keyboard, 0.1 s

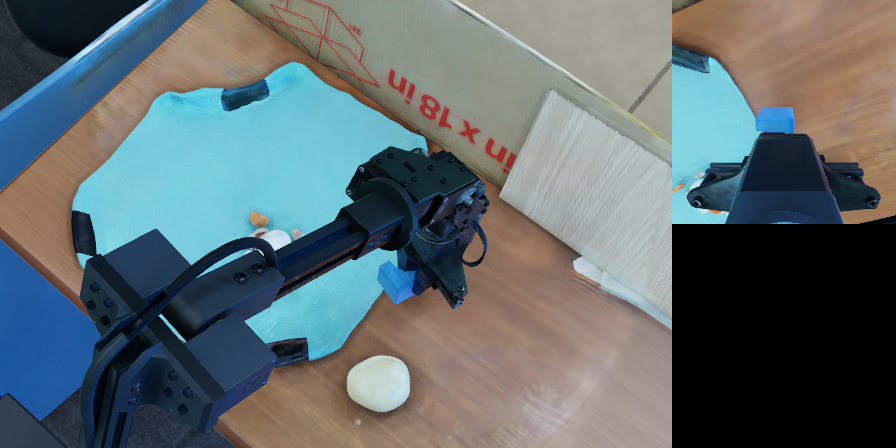R 73 789 328, -4 100 -3, 51 0 -86, 16. Camera 847, 0 90 43, 100 0 0

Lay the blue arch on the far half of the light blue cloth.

> a8 r4 w10 q3 x16
